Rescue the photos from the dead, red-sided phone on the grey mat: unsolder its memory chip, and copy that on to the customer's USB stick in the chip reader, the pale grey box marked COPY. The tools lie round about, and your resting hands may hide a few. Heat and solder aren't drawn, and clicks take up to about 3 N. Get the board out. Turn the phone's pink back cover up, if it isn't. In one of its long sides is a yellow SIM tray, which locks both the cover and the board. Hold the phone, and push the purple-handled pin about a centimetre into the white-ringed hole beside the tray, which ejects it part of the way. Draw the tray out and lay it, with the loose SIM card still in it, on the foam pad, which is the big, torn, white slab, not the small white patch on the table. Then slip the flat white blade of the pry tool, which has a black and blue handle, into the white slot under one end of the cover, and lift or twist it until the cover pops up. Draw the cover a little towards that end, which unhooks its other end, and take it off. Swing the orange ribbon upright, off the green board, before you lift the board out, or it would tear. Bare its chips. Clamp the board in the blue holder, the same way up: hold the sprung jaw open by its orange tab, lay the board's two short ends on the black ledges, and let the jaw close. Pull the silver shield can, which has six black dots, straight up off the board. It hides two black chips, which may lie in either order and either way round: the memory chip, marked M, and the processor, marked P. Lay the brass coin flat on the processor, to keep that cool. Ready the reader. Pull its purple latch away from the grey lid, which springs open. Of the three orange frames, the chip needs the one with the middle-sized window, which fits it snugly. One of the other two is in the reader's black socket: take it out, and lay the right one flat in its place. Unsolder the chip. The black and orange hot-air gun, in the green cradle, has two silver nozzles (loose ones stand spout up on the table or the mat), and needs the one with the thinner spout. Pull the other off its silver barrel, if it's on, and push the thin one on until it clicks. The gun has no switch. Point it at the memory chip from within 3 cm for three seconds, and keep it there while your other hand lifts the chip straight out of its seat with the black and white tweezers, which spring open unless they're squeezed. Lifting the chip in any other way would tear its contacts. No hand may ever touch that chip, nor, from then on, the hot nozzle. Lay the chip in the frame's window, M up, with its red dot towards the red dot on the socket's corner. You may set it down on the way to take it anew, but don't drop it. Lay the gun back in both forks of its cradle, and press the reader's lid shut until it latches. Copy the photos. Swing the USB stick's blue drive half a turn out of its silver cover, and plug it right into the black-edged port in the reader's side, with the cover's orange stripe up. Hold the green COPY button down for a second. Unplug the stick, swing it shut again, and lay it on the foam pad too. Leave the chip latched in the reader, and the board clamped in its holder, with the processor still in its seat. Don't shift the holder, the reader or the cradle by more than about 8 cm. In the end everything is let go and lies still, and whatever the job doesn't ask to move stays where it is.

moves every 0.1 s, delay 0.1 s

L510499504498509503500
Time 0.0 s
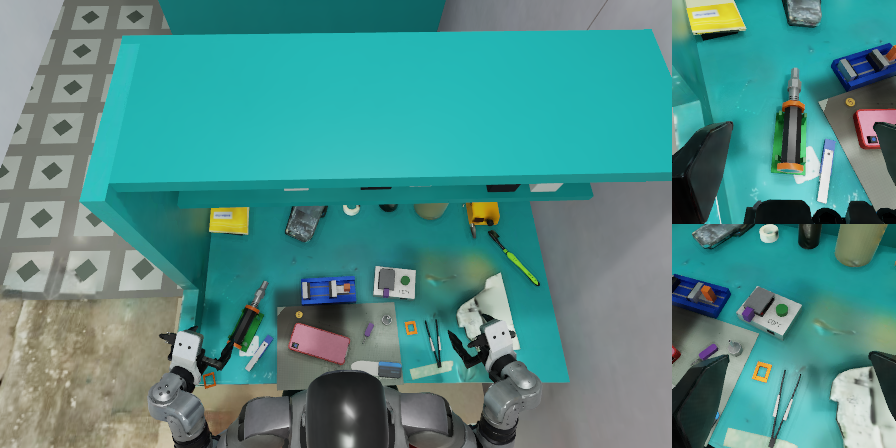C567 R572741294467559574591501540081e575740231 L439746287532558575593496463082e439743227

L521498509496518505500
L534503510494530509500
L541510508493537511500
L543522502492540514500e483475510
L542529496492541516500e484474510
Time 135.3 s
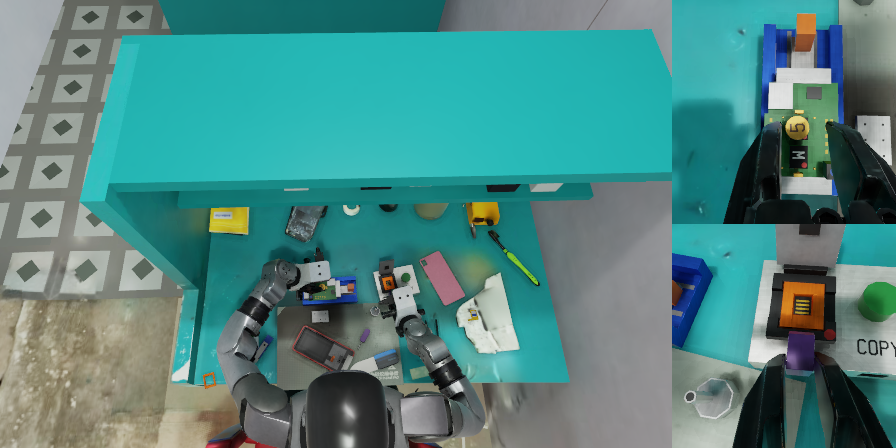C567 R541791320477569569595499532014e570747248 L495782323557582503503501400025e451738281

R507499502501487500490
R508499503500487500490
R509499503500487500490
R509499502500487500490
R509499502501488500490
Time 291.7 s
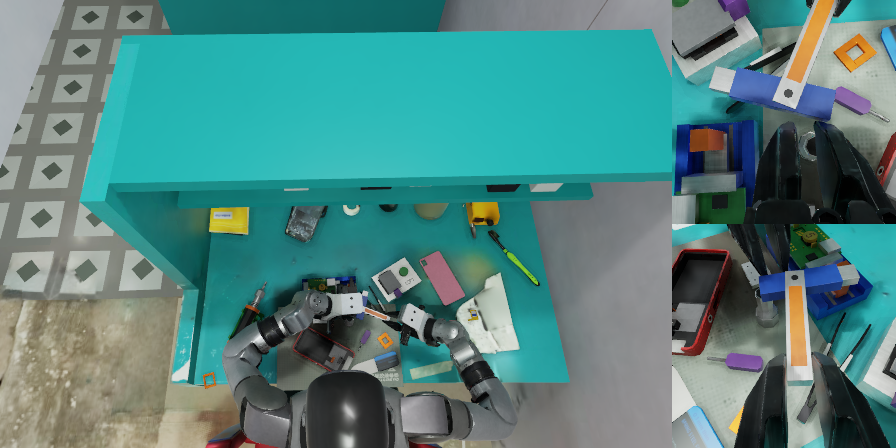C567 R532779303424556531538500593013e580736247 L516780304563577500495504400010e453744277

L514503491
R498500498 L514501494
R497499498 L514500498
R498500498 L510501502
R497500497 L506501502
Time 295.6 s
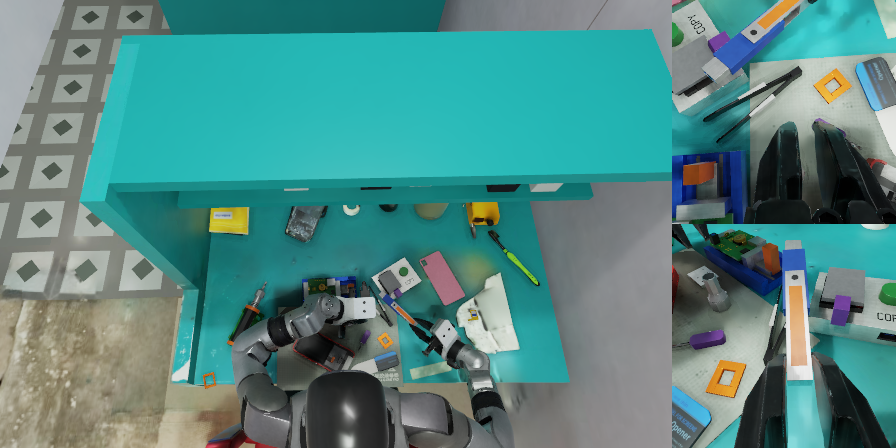C567 R551781302433543561569503573013e578737235 L522774300564577499494504400009e458744280

R554523498492520495490
R544526498489514494490e498506506
R529525500490509495490e497507509
R521522500491506495490
R510518502494503497490
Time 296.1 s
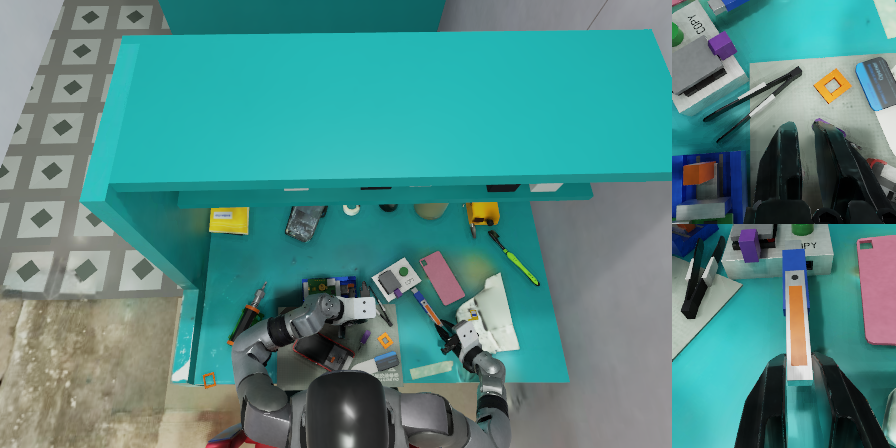C567 R569791303452553570584504555013e576740236 L522774300564577499494504400009e458744280

R502516503497501498490
R499512501
R500506498
R501503497
R500502498
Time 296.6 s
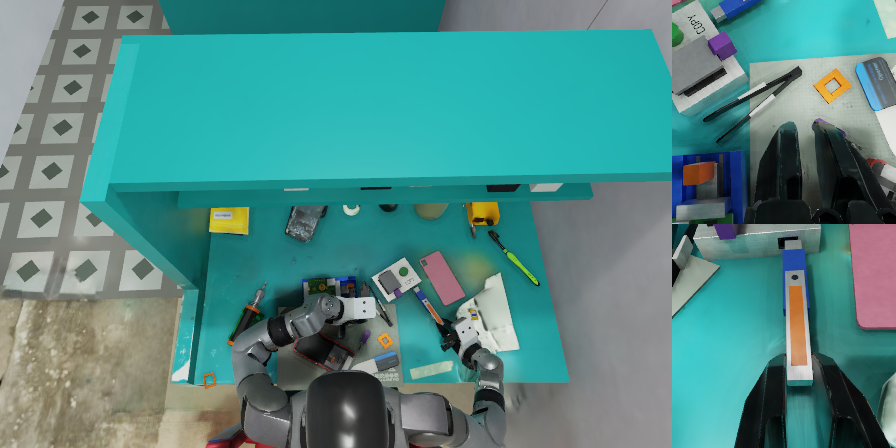C567 R571795305454556569585504553013e575742239 L522774300564577499494504400009e458744280

R500501498
R499501498
R499501498
R499501498
R499501498
R499501498
R499501498
R499501498
R499501498
R500501498
R500501497
R500502497
R500501498
R500501498
R500501498
R500501498
R500501498
R500501498
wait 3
R498501499
R496502499
R496501500
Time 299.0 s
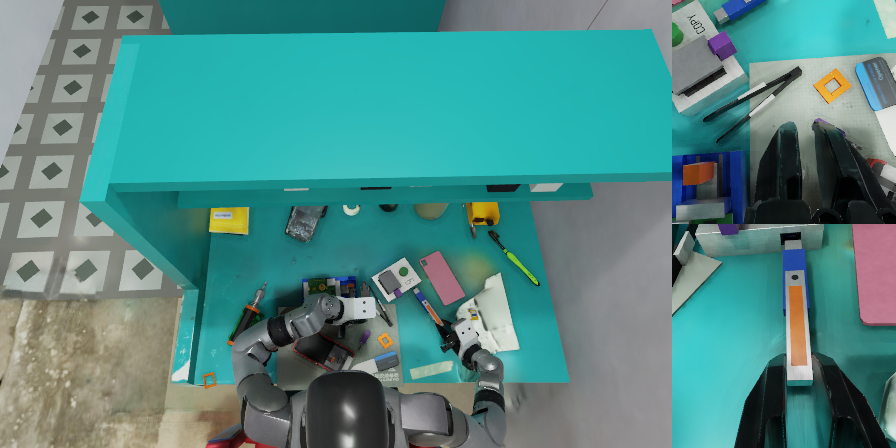C567 R570796304454557568584504553013e575742239 L522774300564577499494504400009e458744280

R497501501
R498500500
R499500500
hold
hold
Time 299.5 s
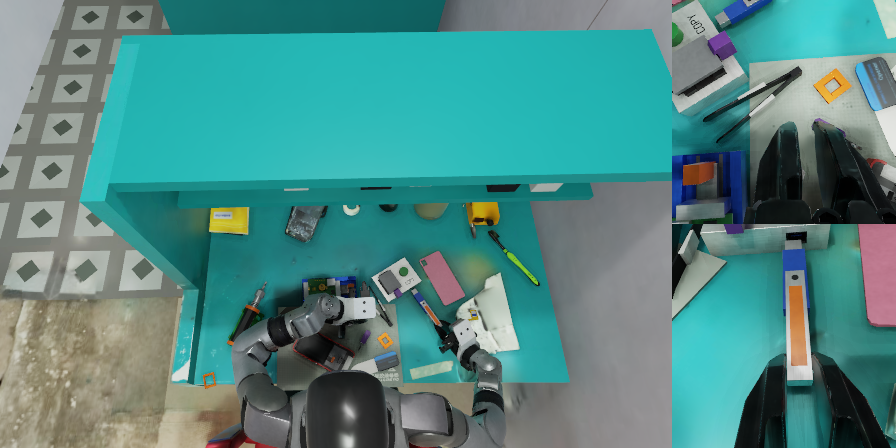C567 R569796304454557568584504554013e575742239 L522774300564577499494504400009e458744280

hold
R501500502
R501499504
R502500503
R502500502
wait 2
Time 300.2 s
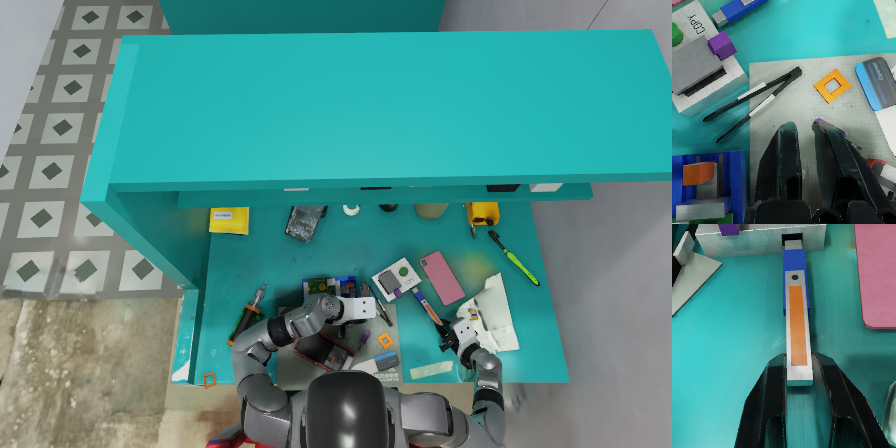C567 R570796305454557568584504553013e575742239 L522774300564577499494504400009e458744280

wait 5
R499500501
R498500503
R497499504
R496499505
R496500504
R497500503
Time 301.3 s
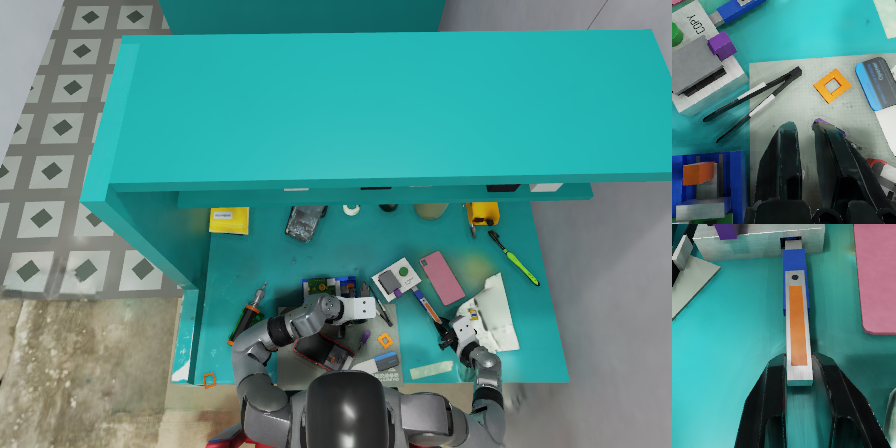C567 R569796306454557568585504553013e575742240 L522774300564577499494504400009e458744280

R497499503
R497499502
R497499502
R497499502
R497499502
R497499502
R497499502
R497499502
R498498500
R500498497
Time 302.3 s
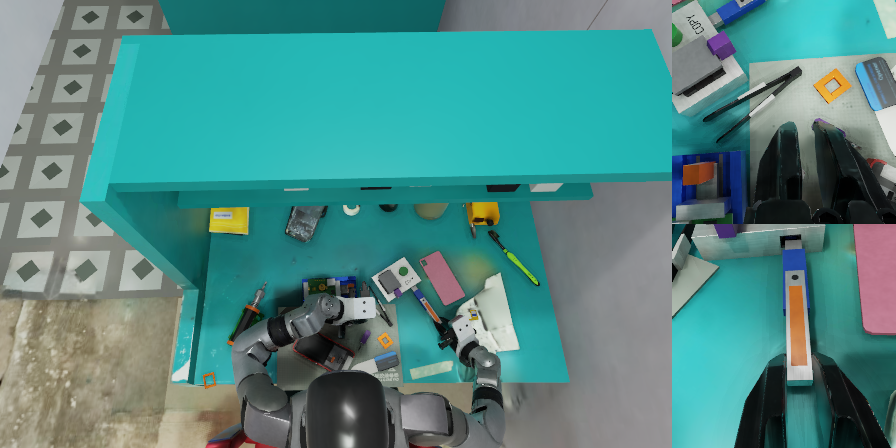C567 R569796306455557568585504553013e575742240 L522774300564577499494504400009e458744280

R499497497
R499497497
R500499500
R499499503
R500499502
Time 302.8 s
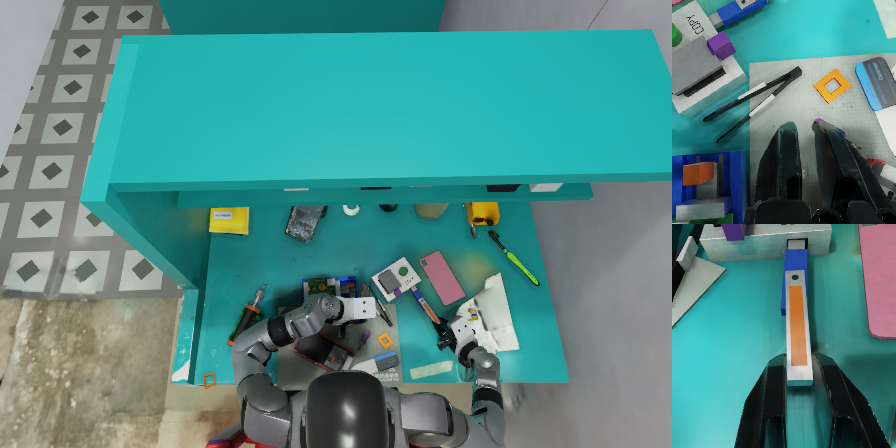C567 R568795306454557568584504554013e576742239 L522774300564577499494504400009e458744280

hold
hold
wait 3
R504500502500497500490
R506500503500494500490
R505500505500495500490
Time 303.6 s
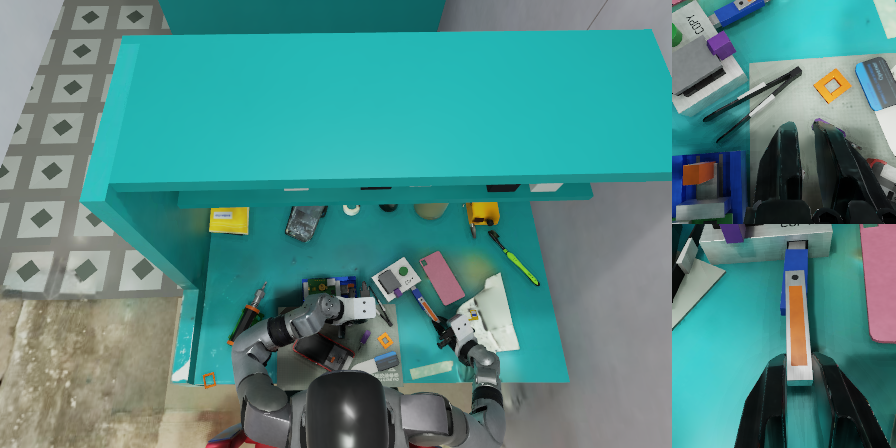C567 R568795306452557567583504555013e576742240 L522774300564577499494504400009e458744280

R502500505500497500490
R499500507
R498500508
R498500506
R499500503
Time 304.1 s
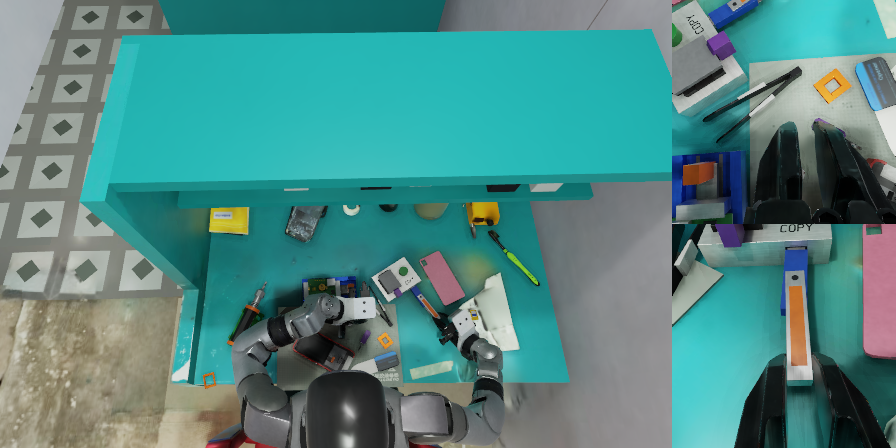C567 R568795309449557565581505559013e576742244 L522774300564577499494504400009e458744280

R499500502
R499500502
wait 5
R499500501500501500490
R498501500500503500490
R497501499500505500490
R497500499500505500490
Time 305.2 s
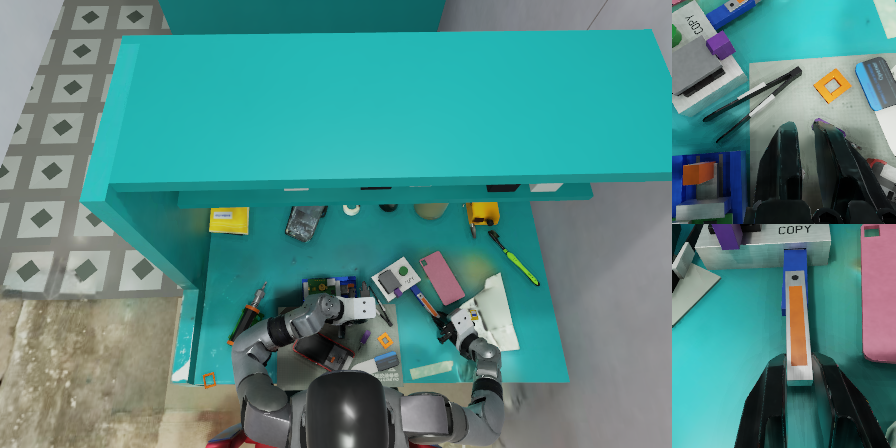C567 R568795309451557566582504558013e575742244 L522774300564577499494504400009e458744280

R498500500500504501490
hold
R499500500499501501515
R499500499499501501515
R500500499500501501511
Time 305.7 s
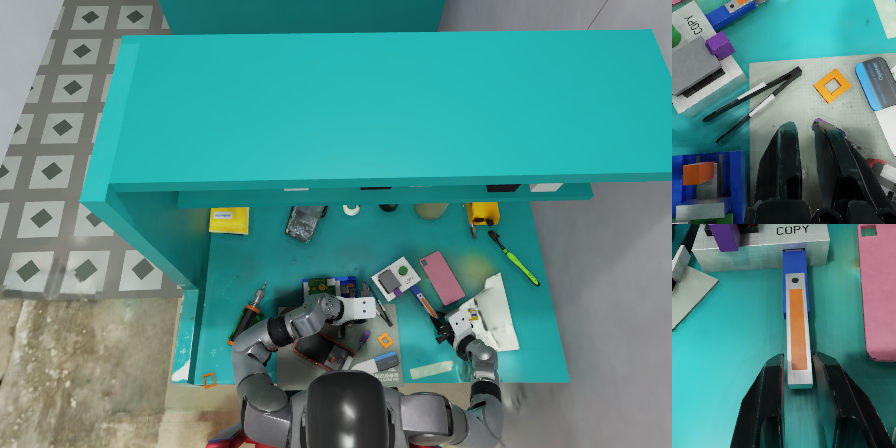C567 R567795309453557568583503555021e575742242 L522774300564577499494504400009e458744280

R502502498
R502502497
R503502497
R502502497
R502502497
R502502497
R502490497
R502479497
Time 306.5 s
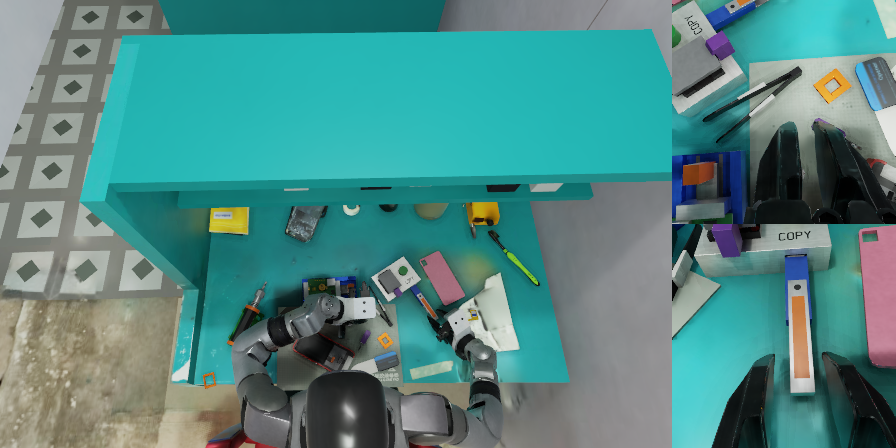C567 R567795309453557568584503555027e576742242 L522774300564577499494504400009e458744280

R494473511496500499493
R486474525493500496493
R481483531490501494490
R479493529488501494493
R483500521489501495493
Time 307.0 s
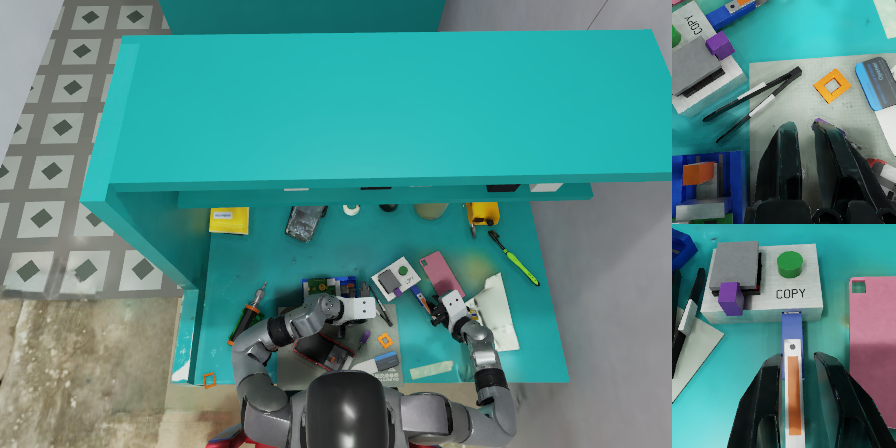C567 R562784319457563564584501555016e580736245 L522774300564577499494504400009e458744280

R489502514490501495500
R488501518490501494500
R484498527489500493500
R485499524489501494500
R491505515489502494500
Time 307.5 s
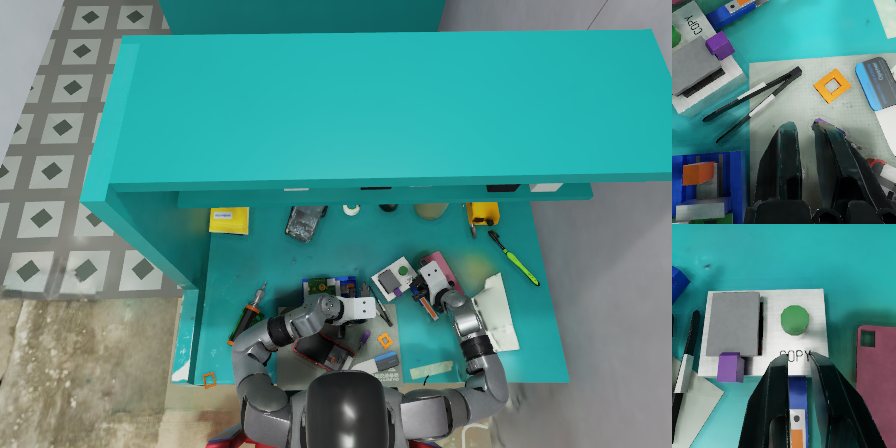C567 R553781331463574557583499556011e578736260 L522774300564577499494504400009e458744280

R493507513490502494500
R492505517491501494500
R497511512493501495500
R503517505495501496500
R504513501498501498500
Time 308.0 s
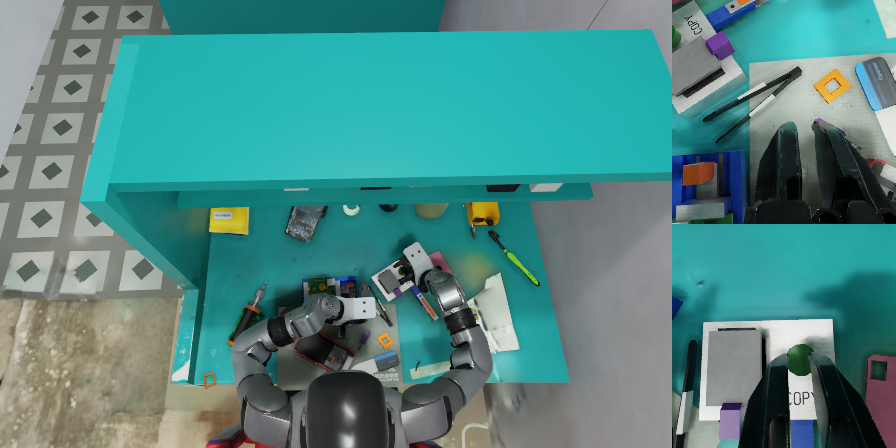C567 R548784337469582548584500555011e572735272 L522774300564577499494504400009e458744280

R503503503e496504501
R502498503
R503497503
R503497503
R502497502
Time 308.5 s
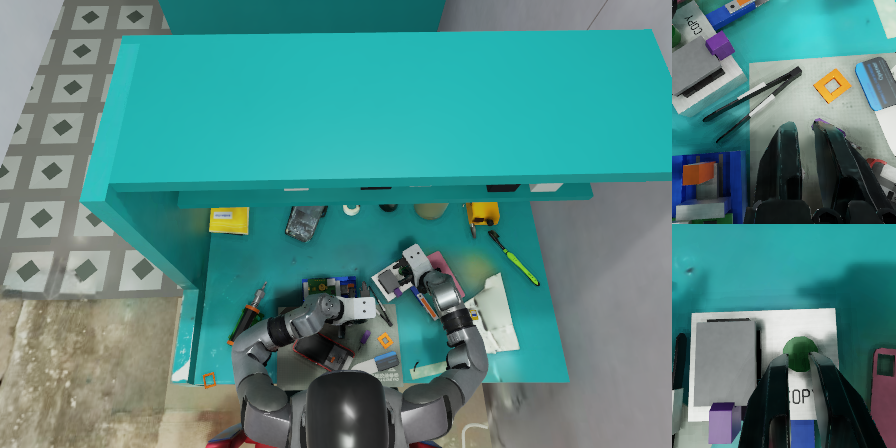C567 R549787337470583547584500555011e571737272 L522774300564577499494504400009e458744280

R502497502
R501497502
R502497502
R502498502
R502498502
R502498502
R502498502
R502497503
R501498502
R501498502
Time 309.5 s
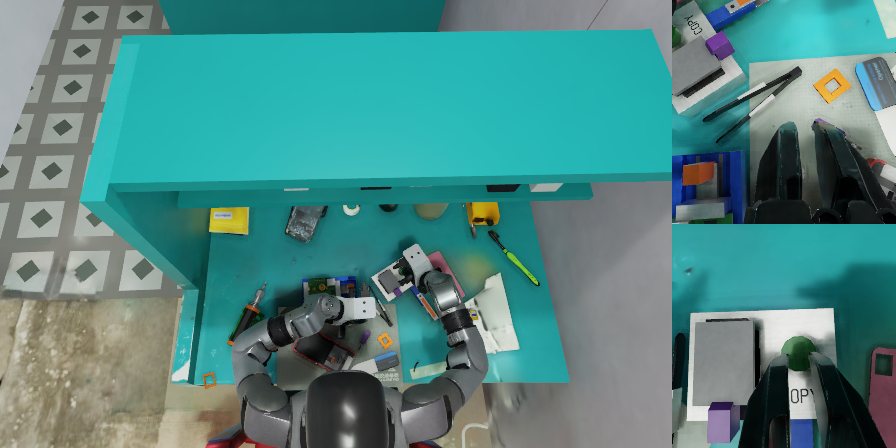C567 R549786337470583547584500555011e571737272 L522774300564577499494504400009e458744280

R501498502
R500498501
R501498502
R500498502
R500499502
R500498502
R501498502
R501498502
R501498502
R501504503
R501511504500499499500
R500513503
R500513501
R500511501
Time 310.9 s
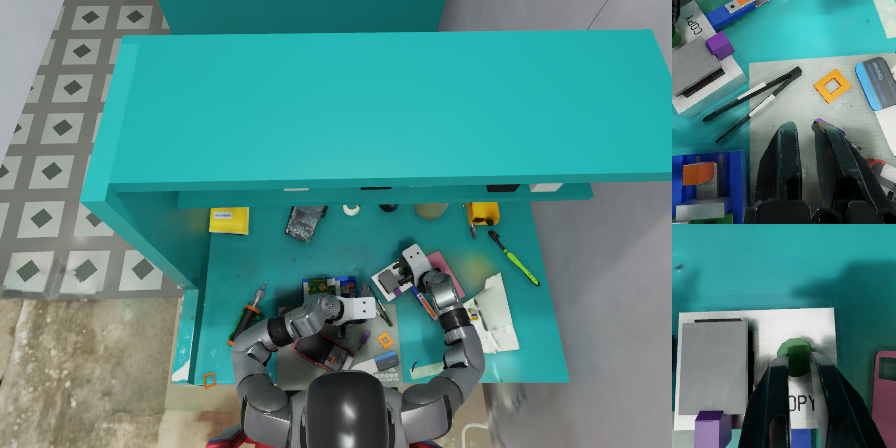C567 R549790338470583547584499555011e569738273 L522774300564577499494504400009e458744280

R500511500
R500508499
R500506499
R500506497
R500506496
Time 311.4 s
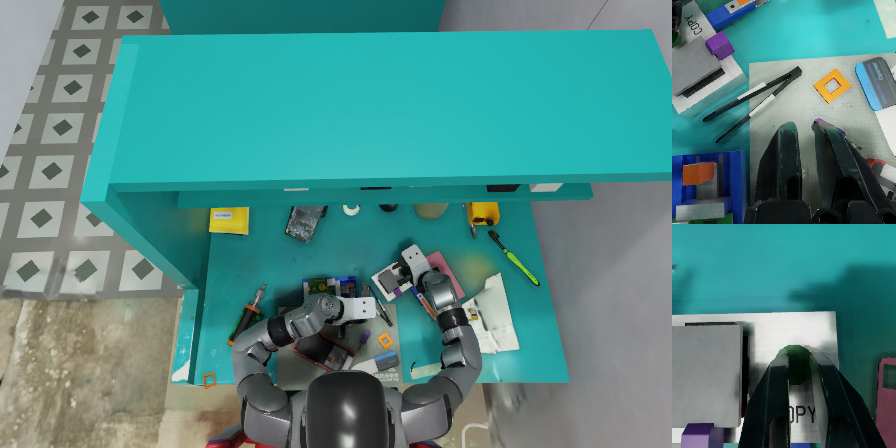C567 R549791339469582548583499555011e568738273 L522774300564577499494504400009e458744280

R500506496
R500505496
R501506495
R500506495
R500506495
R501506496
R500506496
R501506495
R501506495
R500505496
R501506495
R501506495
R500506495
R500506495
R501506495
R501506495
R501506495
R501506495
R501495495
R500484495
R505480486502500502500
R510479478507500506500
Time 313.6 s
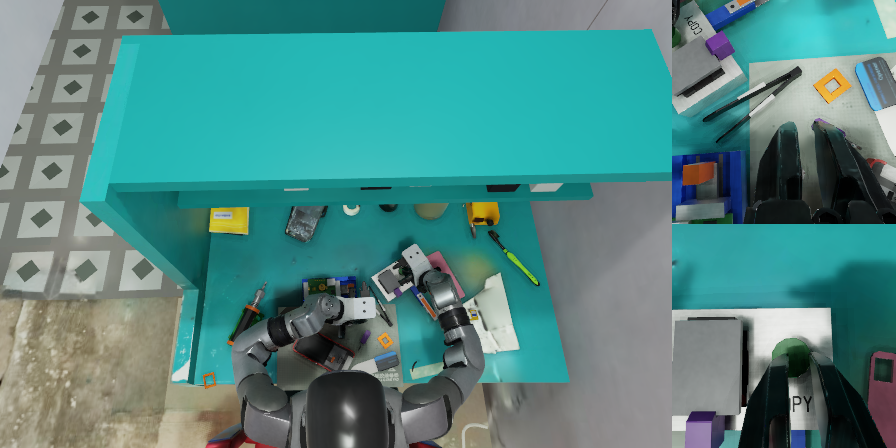C567 R550789337471583547583498556011e570738272 L522774300564577499494504400009e458744280

R513483474512499509509
R512485475516498510509
R510488482515499509509
R507487489514499507500
R511489485514499508505
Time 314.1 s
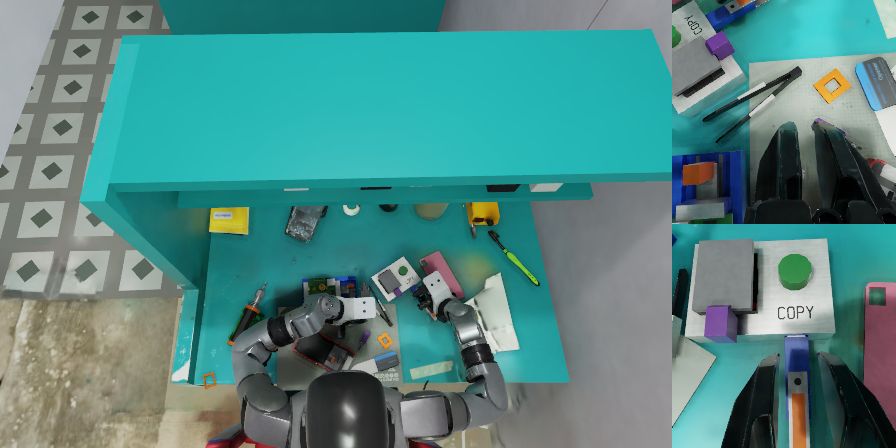C567 R558788324463574556584500555022e578738254 L522774300564577499494504400009e458744280

R518493474515499508500
R519493476514500507500
R516491483513500505500
R515496484512500505500
R517502480511500505500e489511485
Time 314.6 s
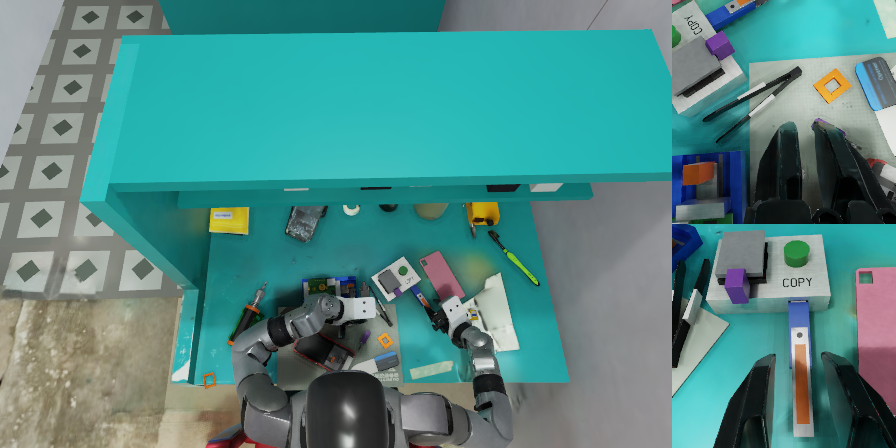C567 R564786314455559567583501555026e579738241 L522774300564577499494504400009e458744280

R514509485507500503500
R510513492504500500500
R506510496
R503505496
R501502496
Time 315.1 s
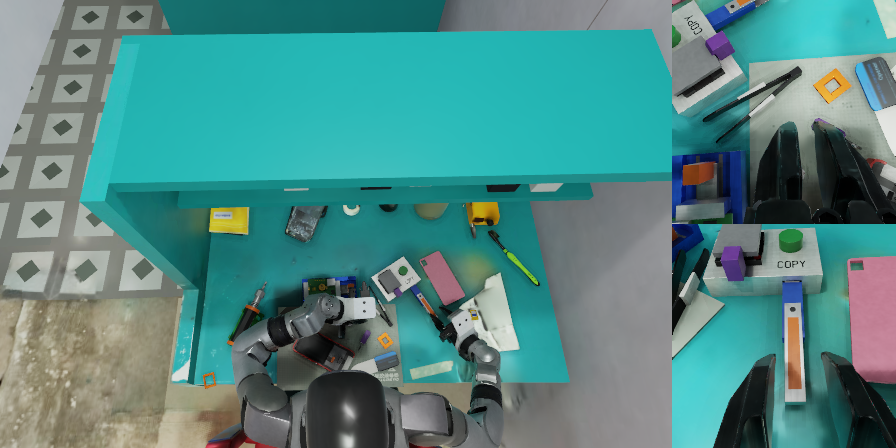C567 R567789310452551572583500555026e575743240 L522774300564577499494504400009e458744280

R500501497
R501501497
R501501497
R501501497
R501501497
R501501497
R501501498
hold
R500501498
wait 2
R500506498 L491494501
R500511498 L483488502499499501500
R501515498 L481487502
R500516497 L484490502
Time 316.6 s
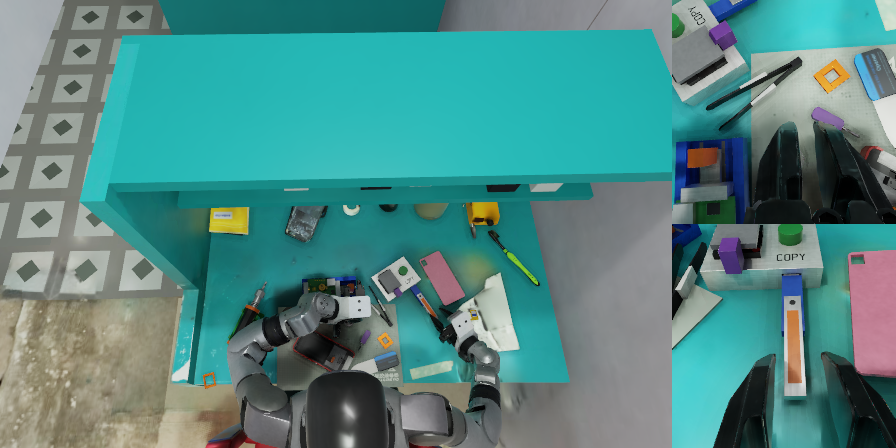C567 R568792310453551572583500555026e574744240 L518772300563578499495503400009e455742280

R500516497499501500500 L483494503
R500515497 L480497503499500500500
R500510497 L481503503
R500505497 L485508502
R499502498 L492513502
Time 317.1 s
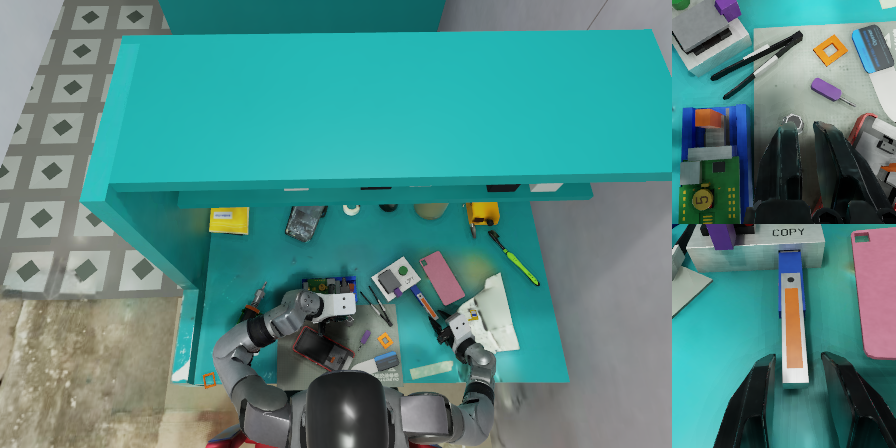C567 R568797310454551573584500554026e572746244 L510772301562578498495501400009e448740277

R499502499 L496515503
R499502498499499500481 L498510503
R499502498499499500481 L499505501
R498501499499499500491
R499501499499499500494
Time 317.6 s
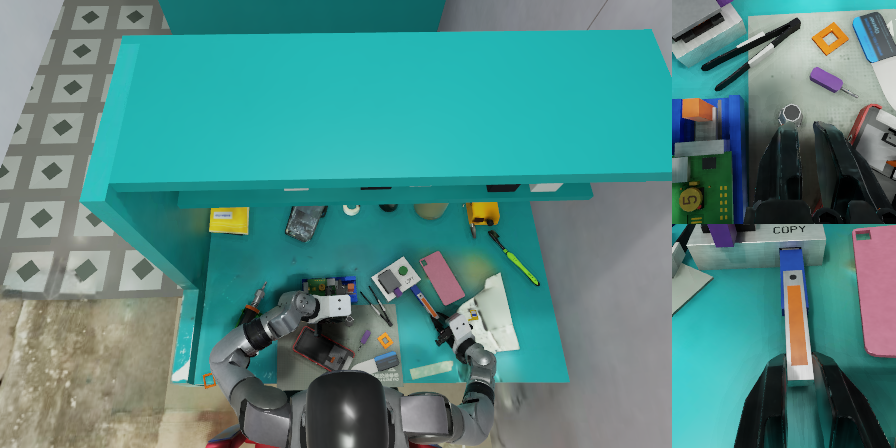C567 R568797309453551572584500554014e572746244 L509776300563578497495500400009e447741275

R499501499499499500494
R499501499499499500494
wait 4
R500498498497500499490
R500496498495500498490
R501496495496500498490
R503498492
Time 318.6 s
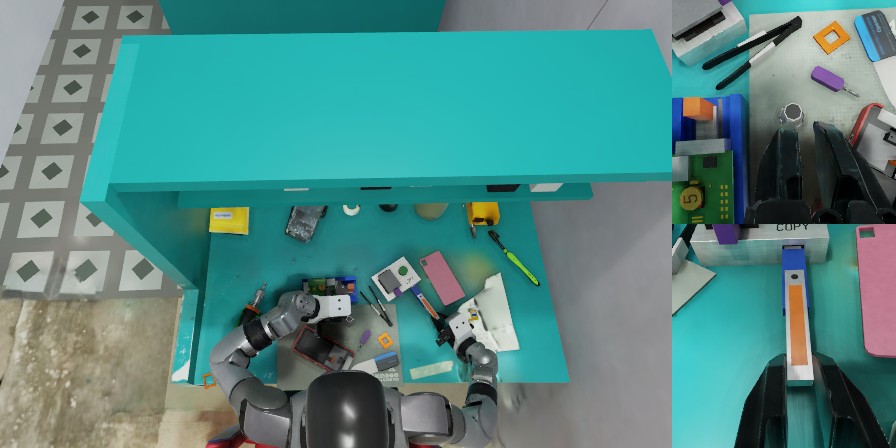C567 R568796309454555570583499556013e573745242 L509776301563578497495500400009e447741275

R506496490
R508494489
R503483491501499501490
R497471496505497503490
R476462501510488507490
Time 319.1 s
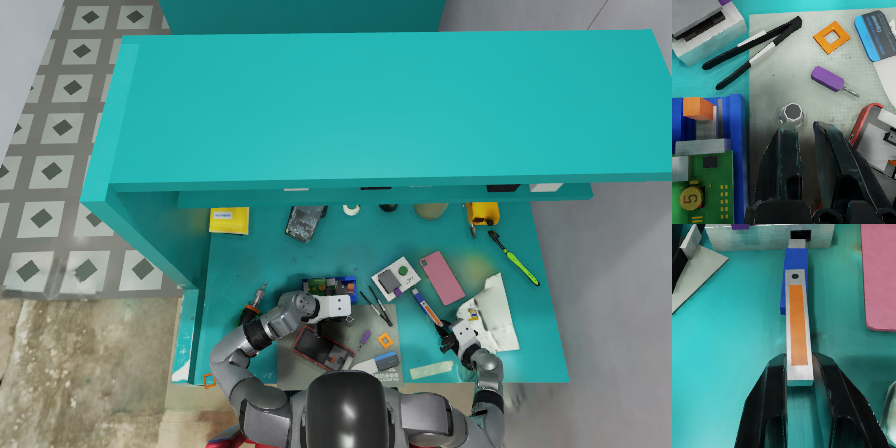C567 R569794303453557567582500557013e575742238 L509776301563578497495500400009e447741275

R460460504513482510490
R455471504511481507490
R458484502507484504490
R465496500502488501490
R470502499500490499490
